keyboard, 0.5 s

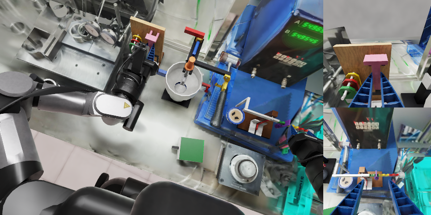R 430 586 91, 23 71 67, 95 0 -32, 49. L 0 688 408, 35 15 93, 94 0 -35, 14. Camera 882, 6 96 26, 100 -6 0

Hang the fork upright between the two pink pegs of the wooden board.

L> d5 f2 w16 x14
